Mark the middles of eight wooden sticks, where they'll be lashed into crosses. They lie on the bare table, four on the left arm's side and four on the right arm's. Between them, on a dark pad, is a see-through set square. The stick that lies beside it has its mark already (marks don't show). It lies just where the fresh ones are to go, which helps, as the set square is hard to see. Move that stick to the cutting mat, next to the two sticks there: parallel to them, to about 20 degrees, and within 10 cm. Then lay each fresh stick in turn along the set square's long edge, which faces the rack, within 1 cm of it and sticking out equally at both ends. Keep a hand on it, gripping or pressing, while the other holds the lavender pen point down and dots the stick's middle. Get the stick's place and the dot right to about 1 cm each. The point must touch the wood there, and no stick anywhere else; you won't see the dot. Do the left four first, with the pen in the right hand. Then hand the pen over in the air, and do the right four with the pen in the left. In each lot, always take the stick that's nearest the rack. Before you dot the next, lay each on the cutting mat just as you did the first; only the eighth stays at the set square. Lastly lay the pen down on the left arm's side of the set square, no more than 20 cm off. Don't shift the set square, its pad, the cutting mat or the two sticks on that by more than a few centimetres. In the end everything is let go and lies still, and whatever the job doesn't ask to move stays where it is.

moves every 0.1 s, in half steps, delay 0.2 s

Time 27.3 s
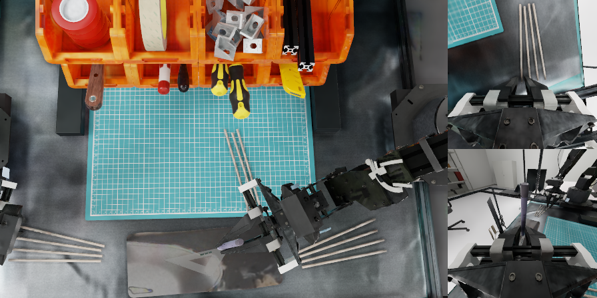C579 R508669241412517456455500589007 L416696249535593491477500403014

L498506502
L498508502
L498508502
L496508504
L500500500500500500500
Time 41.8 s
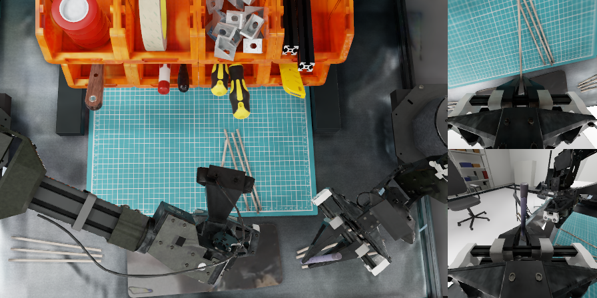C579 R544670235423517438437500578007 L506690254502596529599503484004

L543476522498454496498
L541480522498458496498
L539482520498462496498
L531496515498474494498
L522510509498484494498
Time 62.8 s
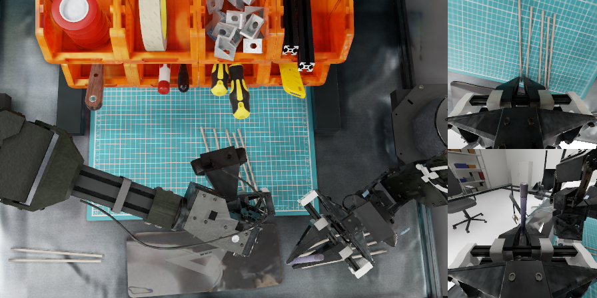C579 R537671235421516441440500580007 L509695261490595528596502526009

L500446490498506494500
L495438488498510494500
L473440483498524492500
L453452478498536492500
L435462469498544492500
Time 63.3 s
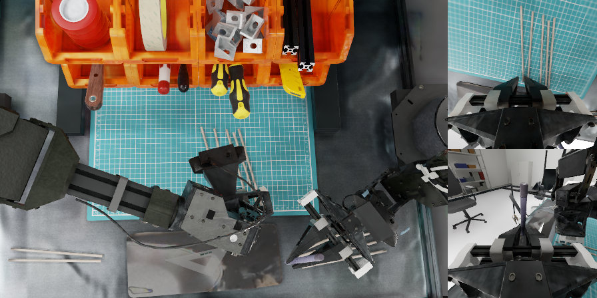C579 R537671235421516441440500580007 L508693262489595529597503525011

L428466465498548492500
L453470472498534492500
L453472476498534492500
L441476477498540494500
L459474480498532494500
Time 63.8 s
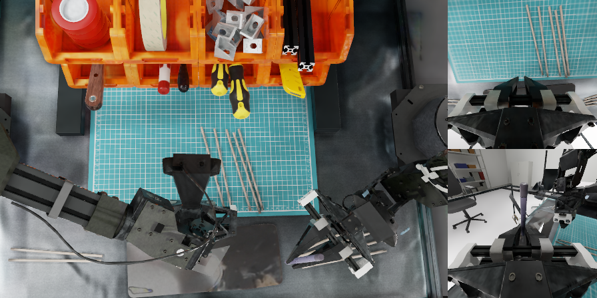C579 R537671235421516441440500580007 L494690259499595530600502497011

L453476474498536494500
L439480475500542494500
L457478478498532494500
L453480474498534494500
L439482475498540494500
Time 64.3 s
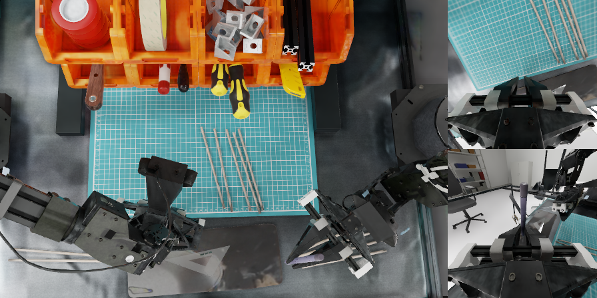C579 R537671235421516441440500580007 L482690256508595530596501472011

L455482480498532494500
L451484474498536494500
L439486475500542496500
L455486478500532496500
L449488476500534496500
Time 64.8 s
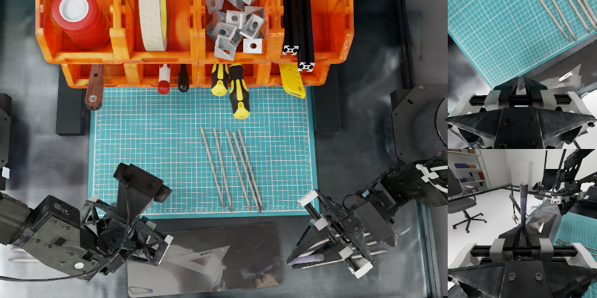C579 R537671235421516441440500580007 L470689253516595527587500450011

L437490477500540496500
L453488480498532496500
L447490477498536496500
L437492479500542496500
L451492480500532498500
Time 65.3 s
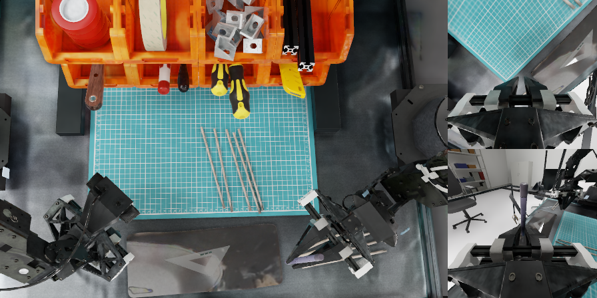C579 R537671235421516441440500580007 L458688250523595523573499431011

L447494475500536498500
L437494481500540498500
L449494482500532498500
L445494479500536498500
L437496481500542498500
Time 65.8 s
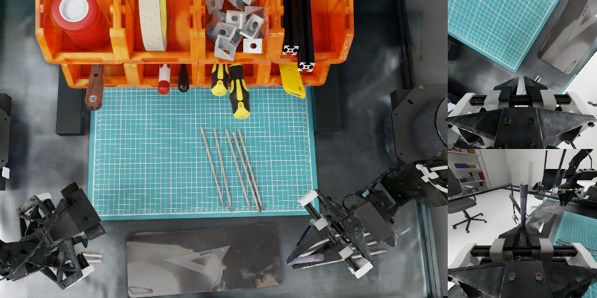C579 R537671235421516441440500580007 L446688247528594517553499415011

L449496482500532498500
L445498479500534498500
L435500481500540498500
L449498482500534498500
L443498481500536498500
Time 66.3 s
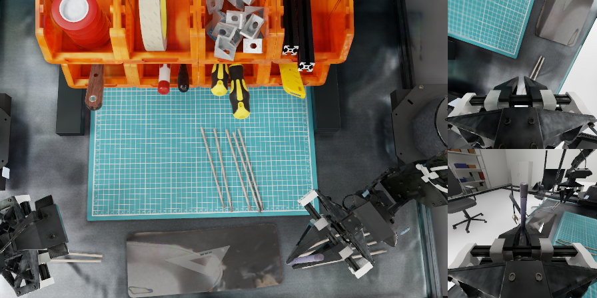C579 R537671235421516441440500580007 L434688244532594510532499405011

L441500485502536498500
L447500483502534498500
L453500484500530500500
L457502488500526500500
L458502490500526500500
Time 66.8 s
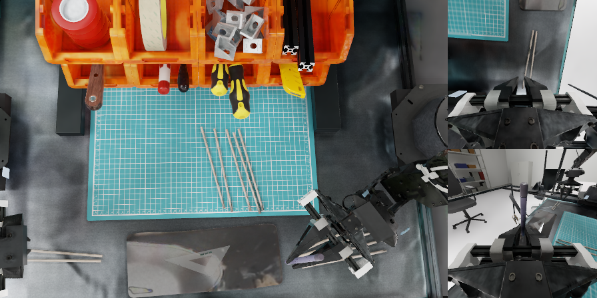C579 R537671235421516441440500580007 L422688241535594502508500400011

L468502490502520500500
L480508493502514498500
L486514495500510498500
L488520497502508500500
L488520495502508500500
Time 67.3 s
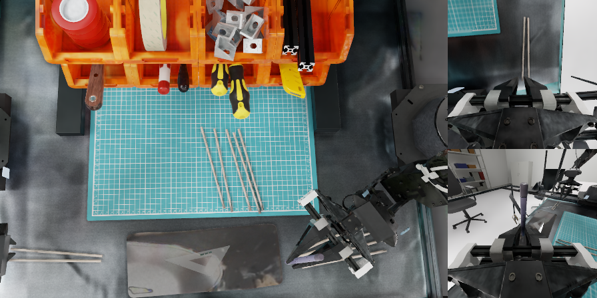C579 R537671235421516441440500580007 L416688239535594498496500400011

L490514498502506500500
L492514498
L494516500
L496514500
L496510500
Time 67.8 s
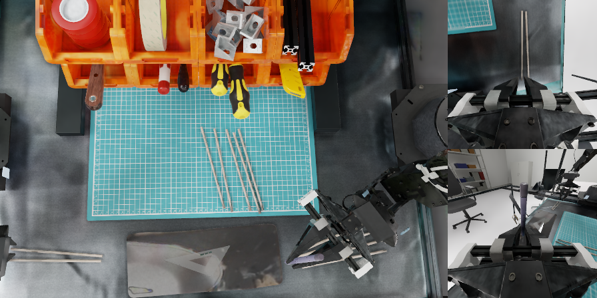C579 R537671235421516441440500580007 L415692239535594497493499400011

L496506498
L496504500
L496502500
L496502500
L496502500
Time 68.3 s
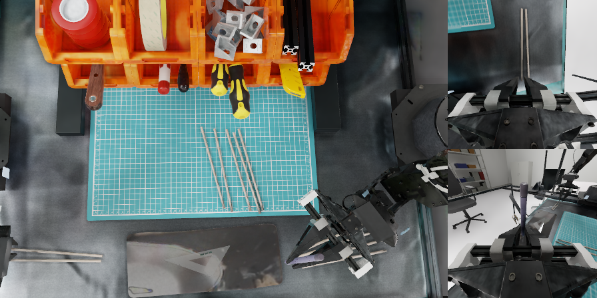C579 R537671235421516441440500580007 L415693239535594497493499400011

L496502500
hold
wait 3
L500506498
L502510498
L500510498
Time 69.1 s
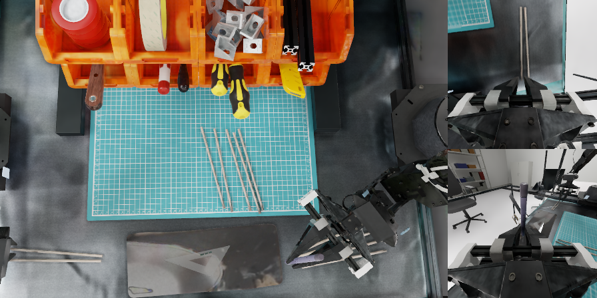C579 R537671235421516441440500580007 L414694239535594497492500400011

L500510498
L500508498
L500506498
hold
hold
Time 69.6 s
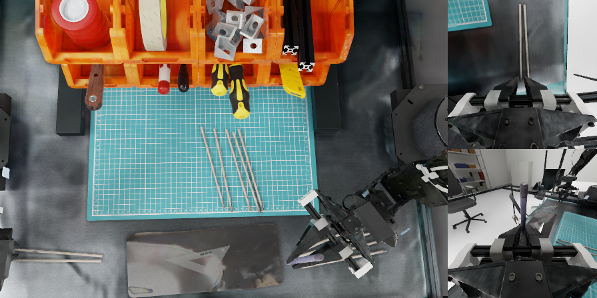C579 R537671235421516441440500580007 L415695238535594497492500400011

L500502500500500500489
L500504500500500500489
L498502500
hold
L498488502
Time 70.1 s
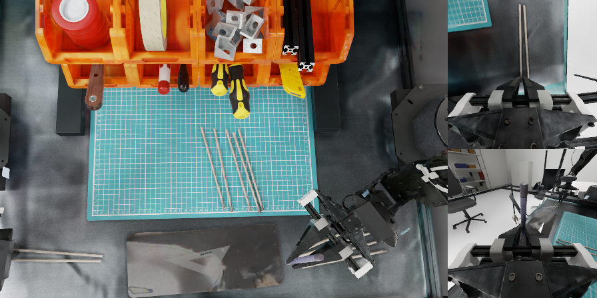C579 R537671235421516441440500580007 L415696238536593497492500400004

L498474502
L516462499500498502498
L534456496498494502498
L560466491496488502498
L579478488496486500498
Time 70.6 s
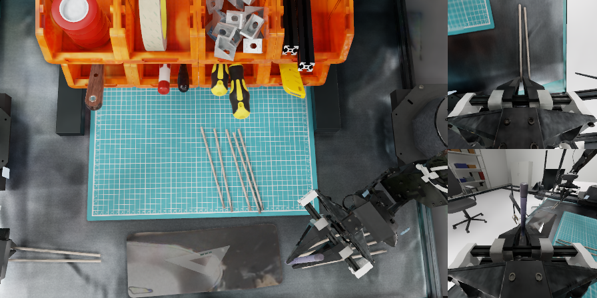C579 R537671235421516441440500580007 L415692239534594498490502400004

L587486486496486502498
R492500502 L589488486496488502498
R482500501500502500494 L591490486496488502498
R474500503 L591488484496488500498
R478502503500504500494 L567490487496490500498
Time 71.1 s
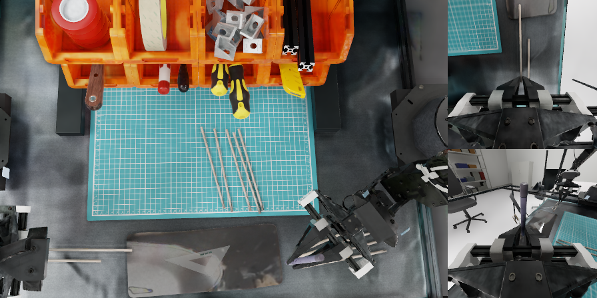C579 R537671235421516441440500580007 L431689239533595501498502400004

R462504506500508500494 L569488487496490500498
R446504507500510500494 L579488488496490500498
R433506511500512498494 L593486488496488500498
R447506510500508498494 L570488491496490498498
R446506507500508500494 L572486491496490498498
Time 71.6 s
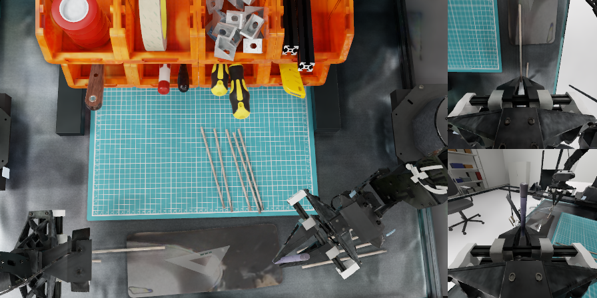C579 R530671235419516444443500582007 L446689237531595503505502400004

R438504507500510500494 L581486488496492500498
R428504509500512500494 L593484490496488500498
R444504507500510500494 L572484493496490498498
R441504509500510500494 L572484491496492498498
R434504509500510500494 L581484490496492498498
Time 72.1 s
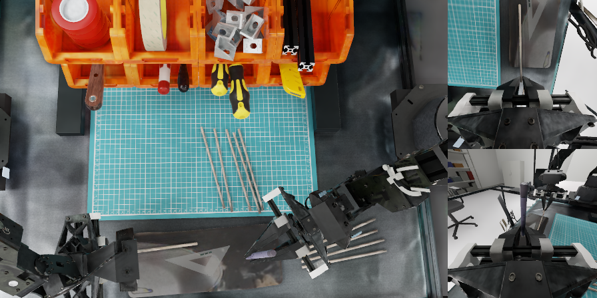C579 R519672237415517449448500586007 L461689237529596505512502401004

R423502512500512500494 L593482490496488498498
R421502514500512500494 L582490494496490498498
R427500511498512500494 L566496495496492498498
R441500509500508502494 L548496494496494496498
R460500506500506502494 L534498494496496496498
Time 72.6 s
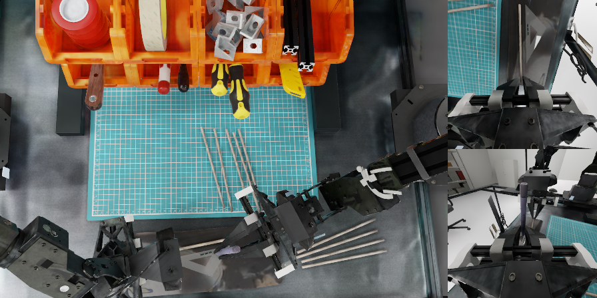C579 R505673239412517455455500589007 L475690236527596507518502402004

R474500505 L522502495496498496498
R482506503 L520498499496498494498
R486510503 L520490499496498494498
R488512501 L518486501496498496498
R490510502 L516484501496498496498
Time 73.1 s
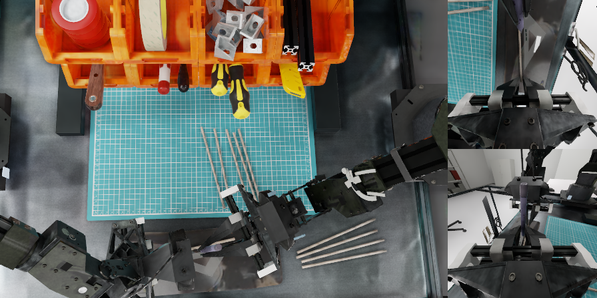C579 R500675239411518458457500590007 L478694235526596507519502402004

R488504501 L516484501496498496498
R490504502 L516484501496498496498
R490504502 L514484499496498496498
R490504504 L510486496
R490500502 L506488494
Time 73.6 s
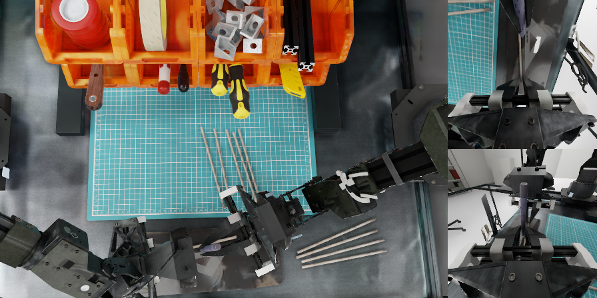C579 R500678239411518458457500590007 L479694236526596507520502402004

R488496501 L504490494
R488492501 L502492496
R490492502 L500494498
R490492504
R490492502
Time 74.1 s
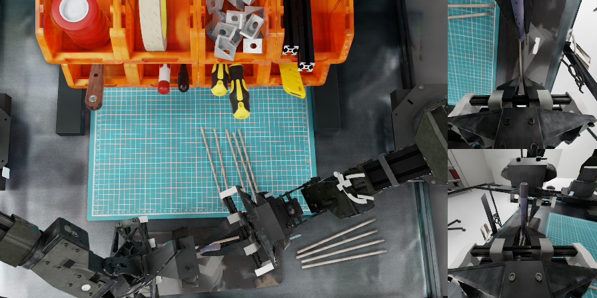C579 R500680239411518458457500590007 L480692235528596506520501402004

R492494504
R496496502
hold
hold
hold
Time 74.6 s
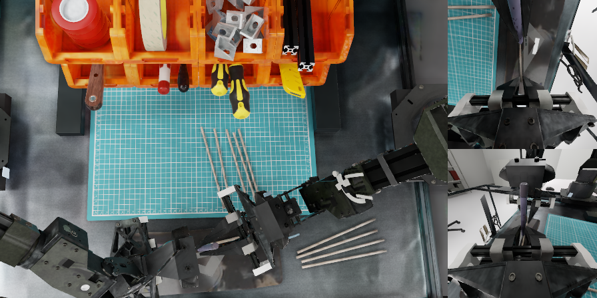C579 R499679240411517458458500591007 L480692235528596506520500402004

hold
R500506500 L498506502500504500498
R500510500 L498512502500506500498
R500512500 L498516502
R500514500 L498516504
R500512500 L496518506
R500508500 L494522506
R500504500 L494520506
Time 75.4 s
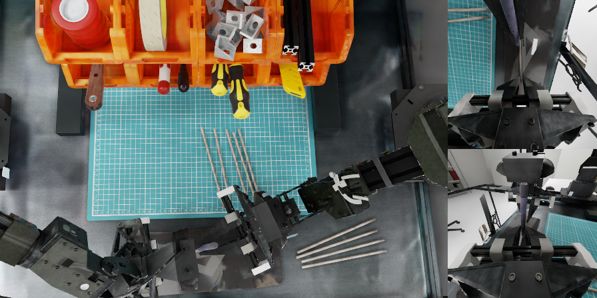C579 R499681240411517458458500591007 L481692234530595504518499402004

L494520506
L494520508
L494518506
L492518508
L492518508
L494514506
L498508504
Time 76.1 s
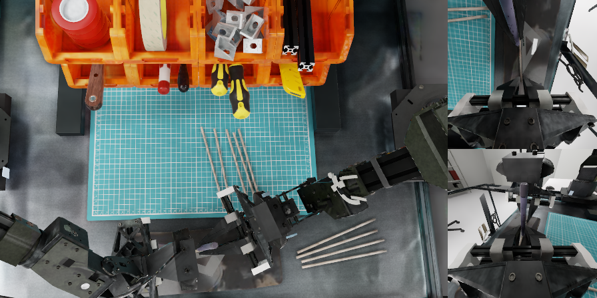C579 R499681240411516458458500591007 L481693235529595504517499401004

L500504502
hold
hold
R496504498496502498494
R492510496494502496494
R494512496
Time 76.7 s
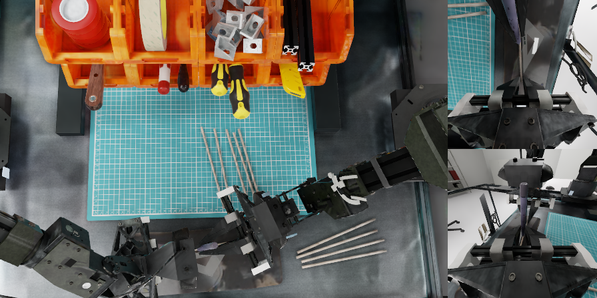C579 R499682240411516458458500591007 L480695235529596505517500401004

R498512496
R502510498
R502510498
R502506498
R502506498
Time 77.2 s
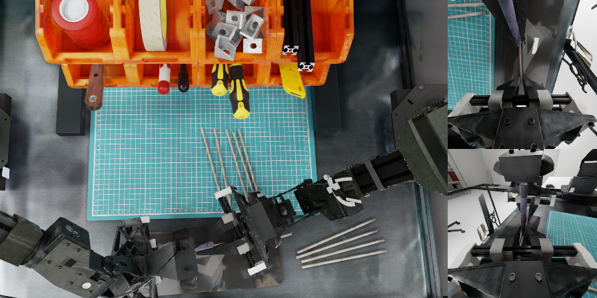C579 R498684240410517459458502591007 L480695235529596505517500401004

R502506498
R502504498
R504506498
R502506500
R502504500
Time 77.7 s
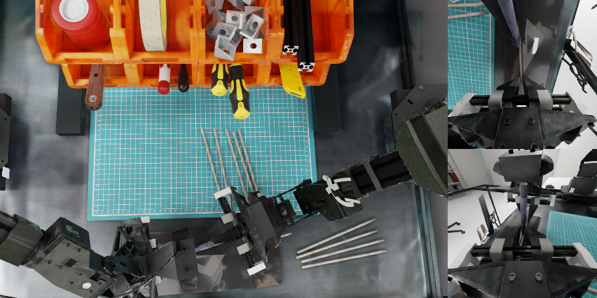C579 R497684239410516459459502591007 L480695235529596505517500401004

R502504500
R502504500
R502504500
R502504500
R502504500
R502504500
hold
hold
hold
R502504500
R502504500
R500504500
hold
R502506500
R502506500
R502504500
R502504500
hold
hold
hold
hold
R502504500
R502504500
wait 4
R500484500
R500464498
R514442499500498500494 L500498500
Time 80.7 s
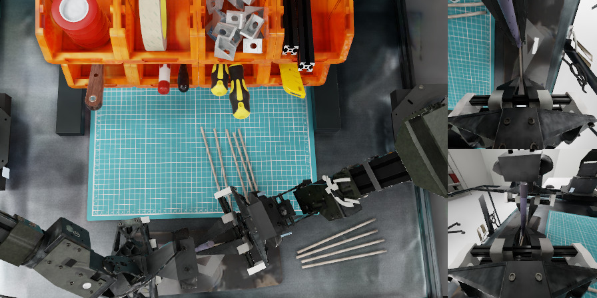C579 R497684239410516459459503591007 L480695235528596505517500402004

R524420495500496504494 L498496502
R547424490498492508494 L500480502
R567444483498488508494 L496464496
R567462481498486508494 L496456490
R571464479498486508494 L500458490498494498498
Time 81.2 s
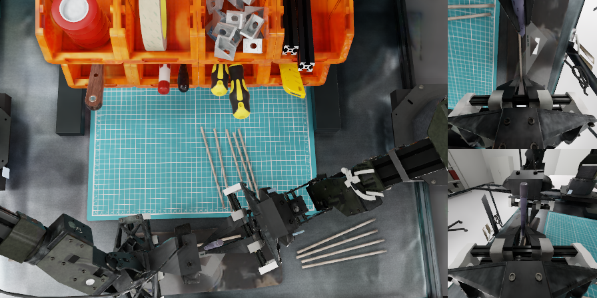C579 R503677240412520458457503590007 L481694237528596506519501402004

R575466484498488508494 L506468492498488498498
R581468482500486508494 L506474496498484498498
R581468482500486508494 L512476499496478496498
R581468482500486510494 L516482503498472496498
R573472485498488508494 L516486503498476498498
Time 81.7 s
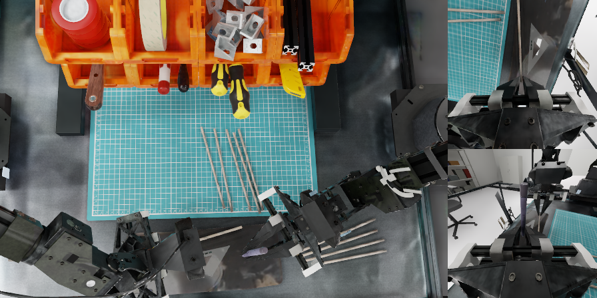C579 R520675237416520449449502586007 L482690238526596509528501404004

R559476489498490508494 L516492507500470500498
R544478492498492508494 L518494509500464500498
R526478493498494508494 L522492511500460500498
R512480495498496506494 L521494513500460500498
R504482496498498506494 L521494513500460500498
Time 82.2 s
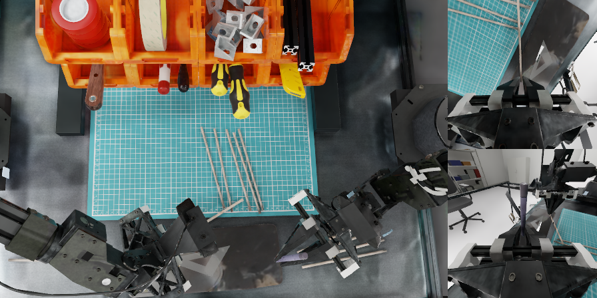C579 R533674235420519443443501582007 L487688242524596515553500415004

R502484496 L523494513500458500498
R502484496 L524494511500458500498
R502484496 L521492513500458500498
R500486496 L522492511500458500498
R500492498 L522492511500460500498
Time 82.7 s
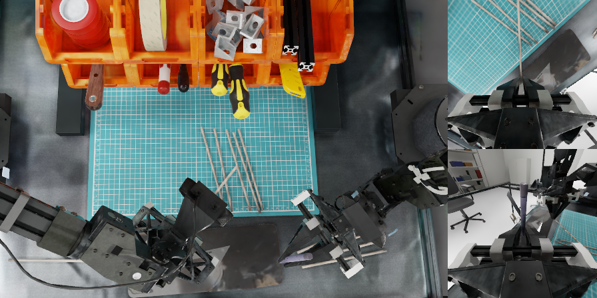C579 R534673235420518443442501581007 L492688247518596522577500436004

R500496498 L522492509500460500498
L522492509500458500498
L520492509500458500498
L522490509498458500498
L522490509498458500498
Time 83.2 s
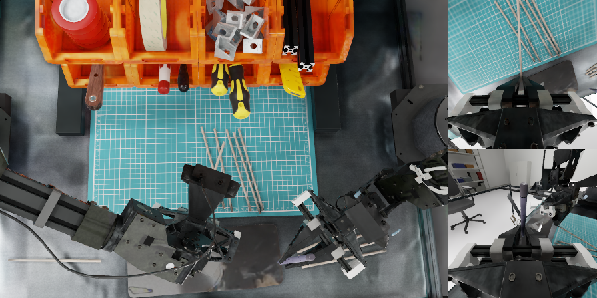C579 R534671235420516442442501581007 L499687253509596528595500470004

L522490509500458500498
L522490509500458500498
L520490507500460500498
L520492505498462500498
L518494505498466500498
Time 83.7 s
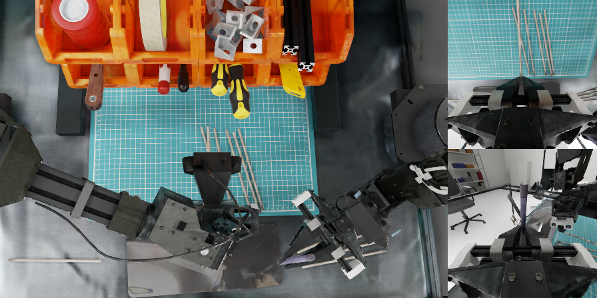C579 R534671235420516442442500581007 L504687259499596529600500505004

L510510498498476500498
L504526492498488500498
L499528484
L499520482
L497506484500502500514
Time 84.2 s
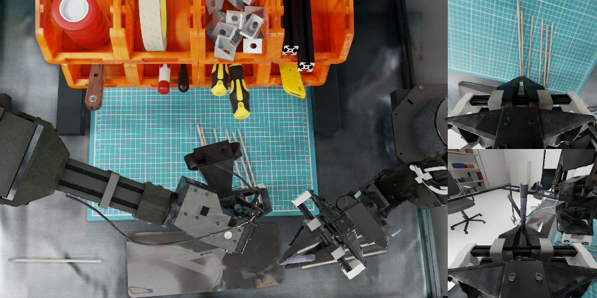C579 R534671235420516442441500581007 L508691263492596528596500526004

L495498484500502500508
L495480484
L497464484
L487454481500508500500
L481444477498512498500
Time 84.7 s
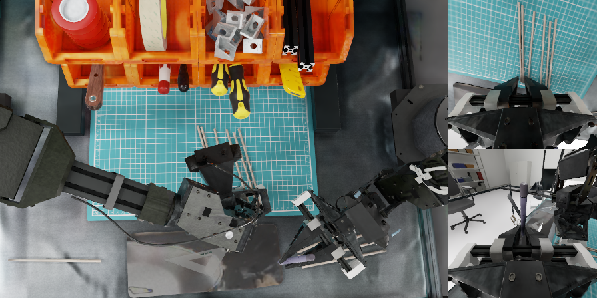C579 R534671235420516442441500581007 L508694263492596528596501527011

L455450470498528496500
L432462463500540496500
L418474452500550496500
L414480450500552496500
L438482463500536496500
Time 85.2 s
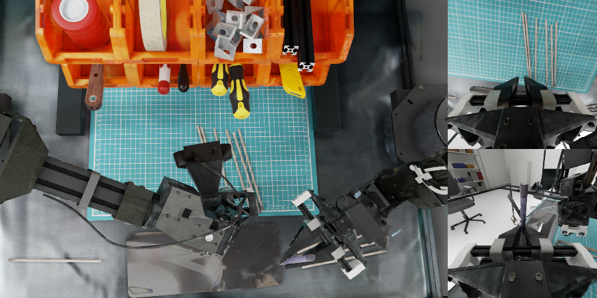C579 R534671235420516442441500581007 L501689262495595529599501514011

L437484467500536496500
L427486469500542498500
L441484471500534498500
L436486465500538498500
L424490466500544498500
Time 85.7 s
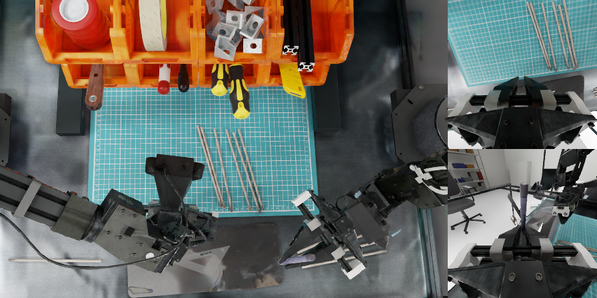C579 R534671235420516442441500581007 L487689257505595530599499486011

L437488469500536498500
L433490467500538498500
L423492470502542498500
L439492475502534500500
L435494471502536500500
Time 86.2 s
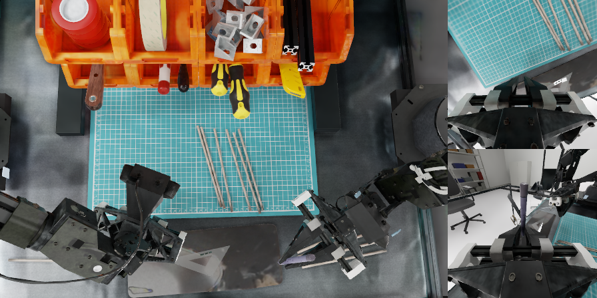C579 R534671235420516442441500581007 L475688253513595528593498462011

L423496474502542500500
L437496477500534500500
L431496473500538500500
L421498474502542500500
L435498477502534500500
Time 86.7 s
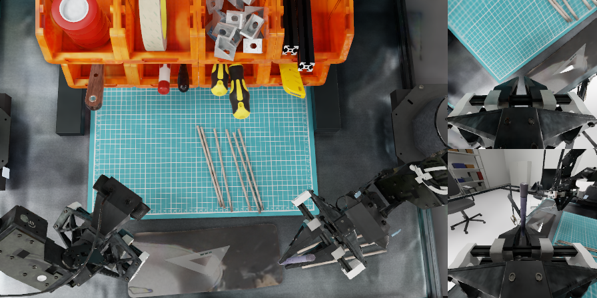C579 R534671235420516442441500581007 L463688249520595524581498441011

L431500475502538500500
L423502478502542500500
L435502481502534500500
L429502479504538500500
L421502480504544500500
